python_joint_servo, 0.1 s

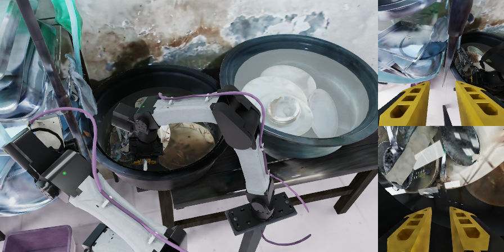R joints 50 109 84 -56 -1 62, 248 74 89, 9 14 -99, -20 -97 -16, 27. L joints 40 39 65 -66 33 24, 189 275 312, 84 1 -55, 2 -100 2, 39. Camera -362 129 945, 62 -21 -76, -32 -95 0
right.servo_j([0.871, 1.897, 1.466, -0.971, -0.023, 1.084])
right.gripper.move(0.027)
left.servo_j([0.700, 0.688, 1.132, -1.153, 0.567, 0.412])
left.gripper.move(0.039)

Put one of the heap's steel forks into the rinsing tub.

right.servo_j([0.859, 1.863, 1.359, -0.832, -0.020, 1.055])
left.gripper.move(0.040)
